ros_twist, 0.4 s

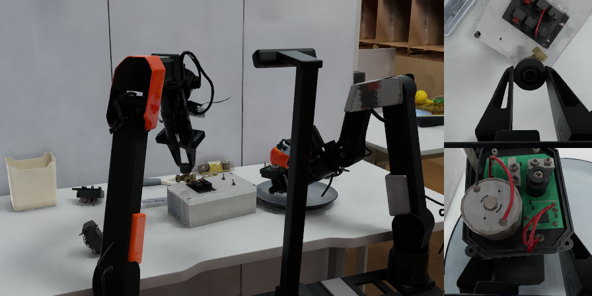R 335 -168 36, 78 30 -56, 36 -93 0, 47. L 286 105 149, 24 -25 -94, -75 -67 -1, 30. Camera -902 494 528, 89 -36 -26, -38 -93 0

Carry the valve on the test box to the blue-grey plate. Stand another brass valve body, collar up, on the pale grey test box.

right_twist: {linear: {x: 0.000, y: 0.000, z: -0.009}, angular: {x: 0.00, y: 0.00, z: 0.00}}
right_gripper: {position: 0.032}
left_twist: {linear: {x: -0.020, y: -0.034, z: -0.028}, angular: {x: 0.01, y: 0.01, z: 0.04}}
left_gripper: {position: 0.016}
